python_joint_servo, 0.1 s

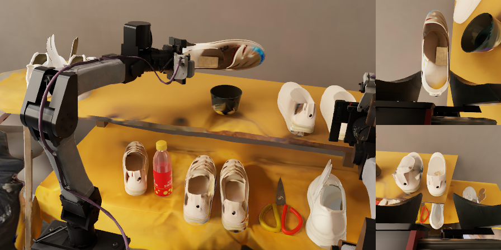R joints -3 40 37 -6 -9 -1, 301 -298 325, 98 11 -14, 11 -99 -1, 86. L joints -10 80 69 3 40 83, 427 144 411, 62 -78 -11, -24 -5 -97, 67. Camera -592 -130 827, 82 23 -52, 27 -96 0
right.servo_j([-0.046, 0.702, 0.652, -0.096, -0.162, -0.018])
right.gripper.move(0.086)
left.servo_j([-0.182, 1.402, 1.206, 0.044, 0.704, 1.452])
left.gripper.move(0.067)

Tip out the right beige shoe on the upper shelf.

right.servo_j([-0.046, 0.703, 0.664, -0.095, -0.162, -0.019])
right.gripper.move(0.087)
left.servo_j([-0.202, 1.501, 1.295, 0.099, 0.822, 1.562])
left.gripper.move(0.026)
